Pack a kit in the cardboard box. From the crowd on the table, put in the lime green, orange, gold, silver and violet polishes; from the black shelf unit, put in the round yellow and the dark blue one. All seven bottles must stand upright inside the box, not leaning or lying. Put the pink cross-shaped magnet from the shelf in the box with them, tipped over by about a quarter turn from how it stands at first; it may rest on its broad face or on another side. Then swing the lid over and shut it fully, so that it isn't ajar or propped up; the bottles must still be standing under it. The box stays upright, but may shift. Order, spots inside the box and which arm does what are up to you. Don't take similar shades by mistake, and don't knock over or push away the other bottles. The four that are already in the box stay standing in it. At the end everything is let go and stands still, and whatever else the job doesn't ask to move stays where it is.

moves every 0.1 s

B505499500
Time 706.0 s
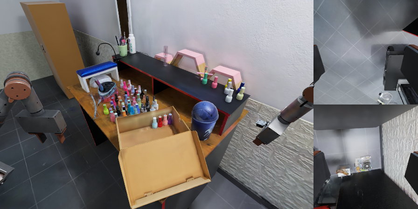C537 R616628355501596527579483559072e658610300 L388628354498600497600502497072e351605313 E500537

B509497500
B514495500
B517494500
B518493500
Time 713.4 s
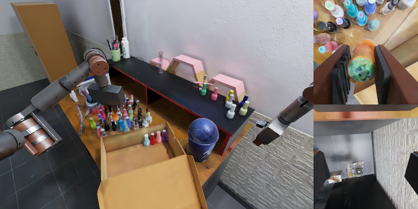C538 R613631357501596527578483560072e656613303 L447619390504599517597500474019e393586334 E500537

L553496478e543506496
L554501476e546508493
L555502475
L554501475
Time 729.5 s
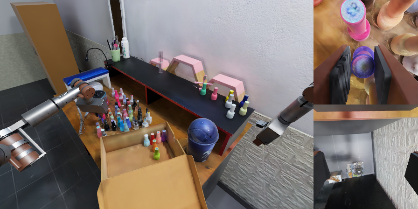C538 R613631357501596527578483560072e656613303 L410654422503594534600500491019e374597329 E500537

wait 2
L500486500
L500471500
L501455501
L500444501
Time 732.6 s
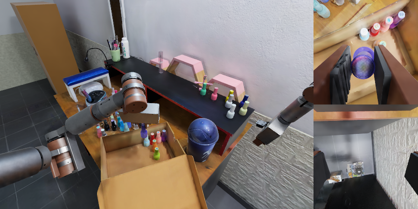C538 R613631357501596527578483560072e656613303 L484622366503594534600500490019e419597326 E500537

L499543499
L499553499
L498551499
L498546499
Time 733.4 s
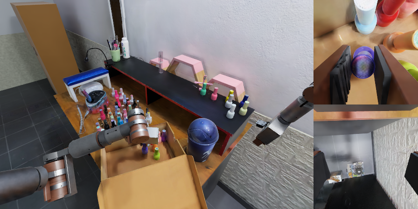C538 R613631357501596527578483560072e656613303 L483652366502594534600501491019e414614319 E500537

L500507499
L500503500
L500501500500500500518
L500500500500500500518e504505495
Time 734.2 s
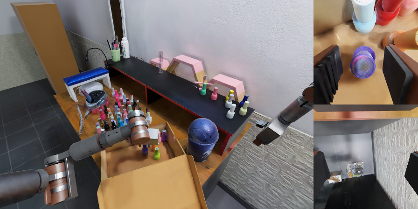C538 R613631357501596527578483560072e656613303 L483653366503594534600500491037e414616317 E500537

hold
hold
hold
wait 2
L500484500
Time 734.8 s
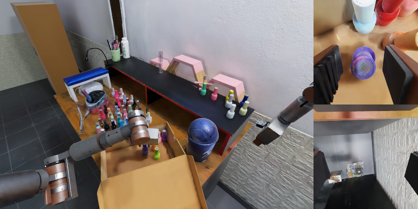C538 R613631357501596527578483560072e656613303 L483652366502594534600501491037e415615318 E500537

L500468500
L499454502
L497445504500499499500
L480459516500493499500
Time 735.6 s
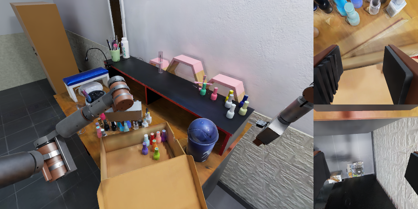C538 R613631357501596527578483560072e656613303 L461630381495594534599501513037e406603327 E500537

L449503534500485500500
L448503534500486500500
L448502534500485500500
L448502534500485500500
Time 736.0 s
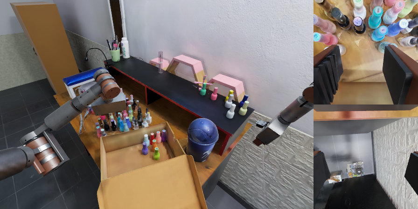C538 R613631357501596527578483560072e656613303 L438631396488594531594500535037e396600329 E500537

L448502534500486500500
L448503533500485500500
L449503533500485500500
L463513523500490500500
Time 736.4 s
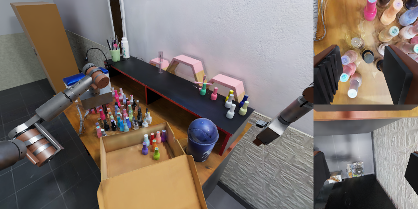C538 R613631357501596527578483560072e656613303 L417633410482594529585500553037e389596331 E500537

L477523514500494500500
L490523506500497500500
L497519500
L499511500
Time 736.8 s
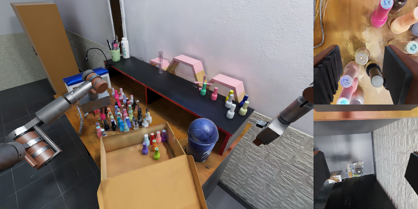C538 R613631357501596527578483560072e656613303 L413642412481594528582500557037e387598330 E500537

L500503500
hold
hold
L498506501500500500507
L496512502500500500507
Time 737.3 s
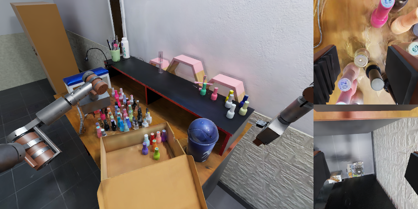C538 R613631357501596527578483560072e656613303 L413644413481594528582499557042e387599330 E500537

L497516501
L499517500
L499518499500500501487
L500518499500500501487
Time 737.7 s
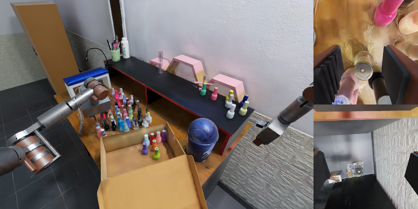C538 R613631357501596527578483560072e656613303 L412651413480594528582500557033e386602329 E500537

L500512500499500500477
L500506500499500500480
L500501500500500500493
L500500500500500500493
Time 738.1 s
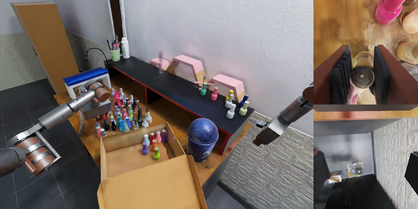C538 R613631357501596527578483560072e656613303 L411654413480594528582500557019e387602328 E500537

L500500500500500500493
L500500500
L500486500
L501470499
L501455501
L500445501
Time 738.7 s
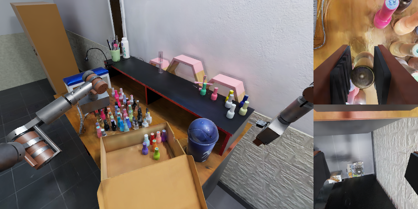C538 R613631357501596527578483560072e656613303 L412640413480594527582501557019e387597331 E500537

L505441500501502499490
L510442498501505499490
L527455490501514500490
L542468483501521500490
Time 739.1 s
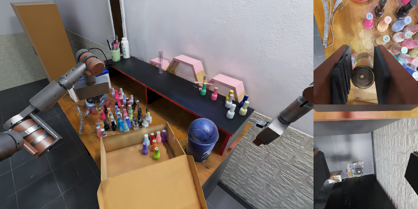C538 R613631357501596527578483560072e656613303 L420618409485594530590500544019e389588334 E500537

L550486478500525500490
L554496476500527500490
L554501474500528500490
L554501475500528500490e517512496
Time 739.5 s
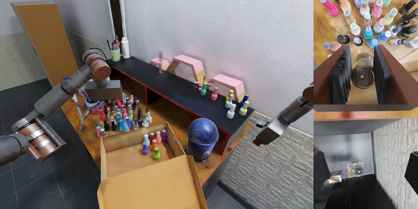C538 R613631357501596527578483560072e656613303 L443616399498594534600501503019e394590333 E500537

L554501475500527500490e520509496
L555501474500527499490
L553501474500527499490
L553501474500527500490
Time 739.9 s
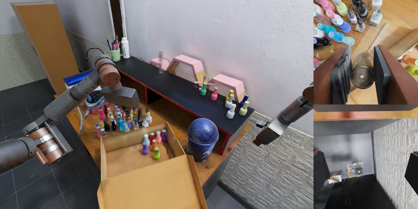C538 R613631357501596527578483560072e656613303 L466617387513594531592500462019e402592332 E500537

L554501474500528500490
L554501474500528500490
L554501474500527500490
L553501474500527500490
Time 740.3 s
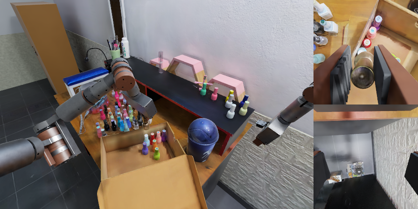C538 R613631357501596527578483560072e656613303 L490618376525594523567500426019e412590331 E500537

L547500477500524500490
L542499480500521500490
L530500485500515500490
L519500491500509500490
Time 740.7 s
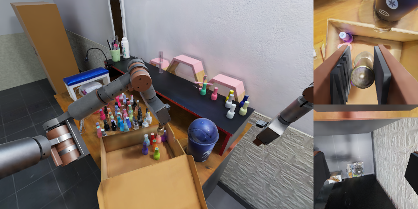C538 R613631357501596527578483560072e656613303 L506618368530594515544500410019e421586330 E500537

L509499496500504500490
L502499499
hold
hold
L501514499
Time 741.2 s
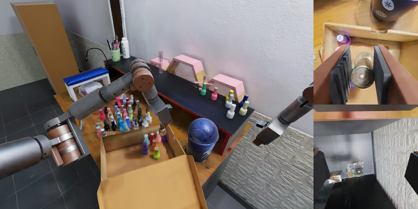C538 R613631357501596527578483560072e656613303 L507619368531594514542500409019e422587329 E500537

L501529497
L500544497
L500553498
L499551498
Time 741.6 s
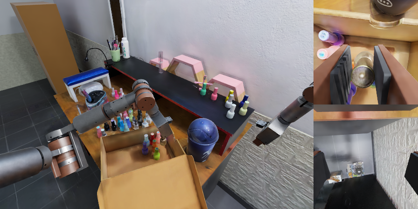C538 R613631357501596527578483560072e656613303 L508637367531594514543500410019e420597326 E500537

L499546499
L499533499
L499522499
L500515500
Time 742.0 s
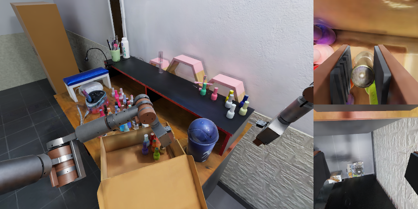C538 R613631357501596527578483560072e656613303 L508650367531594514543500410019e419603324 E500537

L499512499
L499507500
L500503500
L500501500500501500519
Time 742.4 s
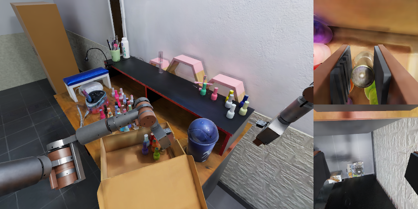C538 R613631357501596527578483560072e656613303 L508653367531594514542500409025e418605323 E500537

L500500500500501500519
L500500500500500500506
hold
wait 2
L500484500
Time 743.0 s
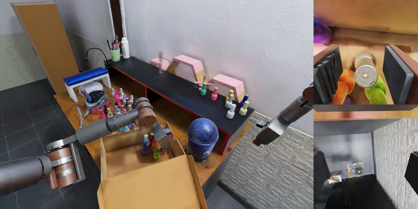C538 R613631357501596527578483560072e656613303 L508652366531594514542500409037e419604324 E500537

L500468500
L498453502
L495445502501501500500
L476459508501505501500
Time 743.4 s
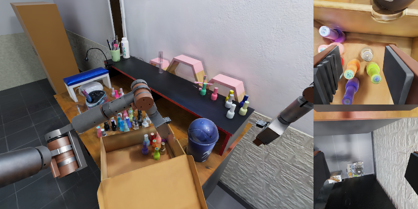C538 R613631357501596527578483560072e656613303 L505633367531594513539500408037e417596328 E500537

L457476513500508502500
L444491517499509503500
L442499518499510503500
L440503517500509504500
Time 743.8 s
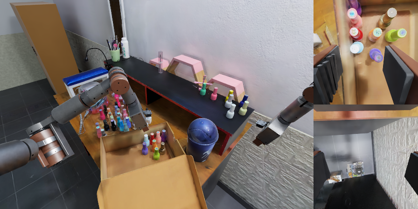C538 R613631357501596527578483560072e656613303 L481629373528596508525501403037e402593332 E500537

L440503517500509504500
L440503517499510503500
L439503517499510503500
L438503517500509504500
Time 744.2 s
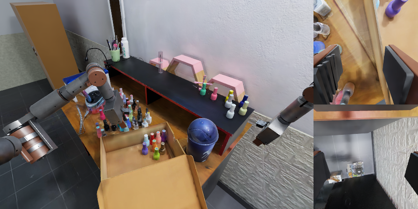C538 R613631357501596527578483560072e656613303 L455631380523597503509501400037e385591333 E500537

L440503517500509504500
L441503517499510504500e473495497
L441503516499510504500e475494497
L458514512499506502500
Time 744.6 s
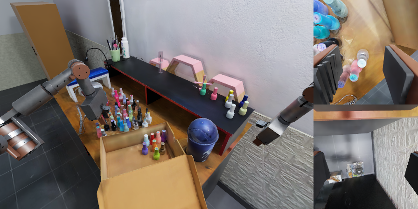C538 R613631357501596527578483560072e656613303 L430633387518598499494501400037e373589332 E500537

L474524507500503501500
L488523502
L496520500
L499511500
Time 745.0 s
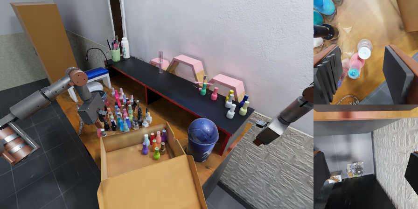C538 R613631357501596527578483560072e656613303 L425642388518598499492500400037e369592330 E500537

L500503500
hold
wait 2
L501506499500501500506
L502513499500501500506
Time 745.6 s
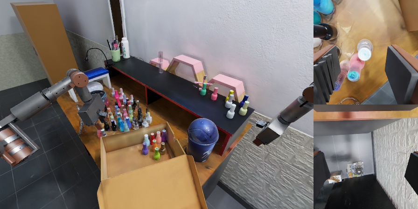C538 R613631357501596527578483560072e656613303 L426644388518598499491501400042e369593329 E500537

L501517499
L501518499
L500518500499500500487
L500518500499500500487
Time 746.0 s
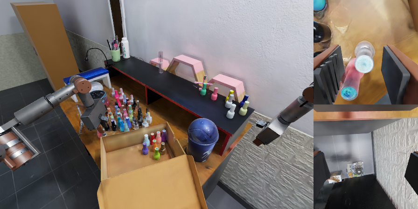C538 R613631357501596527578483560072e656613303 L426651389518598498491500400033e370596328 E500537

L500512499500500500477
L500506499500500500480
L500502500500500500493
L500500500500500500493
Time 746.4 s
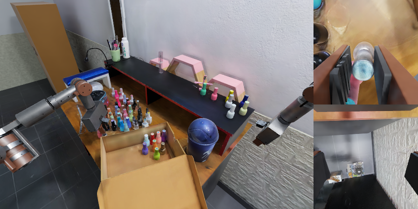C538 R613631357501596527578483560072e656613303 L426653388518598499491500400019e370598328 E500537

L500501499500500500493
L500501499
hold
hold
L500484500
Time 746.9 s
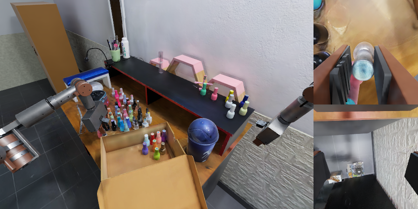C538 R613631357501596527578483560072e656613303 L426653388517598498490500400019e370597328 E500537

L500468500
L500453501
L500442501
L507440498501499500490
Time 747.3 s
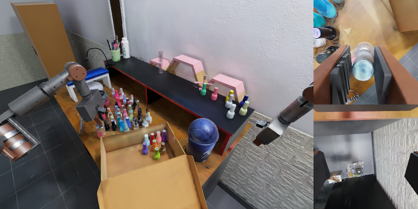C538 R613631357501596527578483560072e656613303 L426632388517599498491500400019e371588331 E500537

L514441495501498500490
L531457485500497500490
L546474476500495499490e532503505
L553490472501495499490e538514501
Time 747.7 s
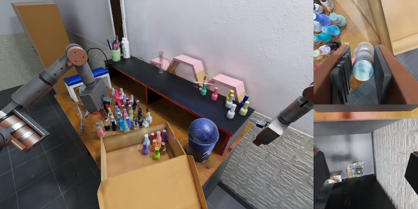C538 R613631357501596527578483560072e656613303 L441616380517599500498500400019e381583334 E500537

L556500470501494499490
L556502469500495500490
L555502469500495500490
L555502469500494500490
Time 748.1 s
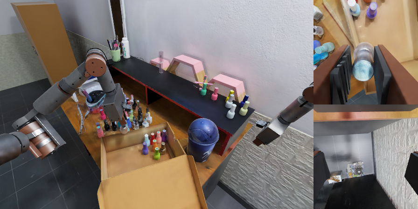C538 R613631357501596527578483560072e656613303 L465617367517598502508500400019e397588334 E500537

L554502469500495500490
L550501471500496500490e545508491
L545501474500496500490e542506490
L533501481499497499490
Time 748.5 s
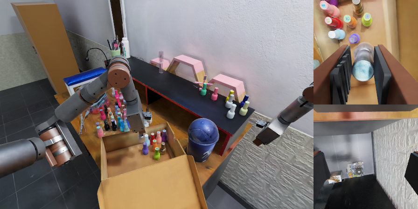C538 R613631357501596527578483560072e656613303 L485617355517598503515500401019e413590331 E500537

L521500489500498500490
L510500495
L502500498
hold
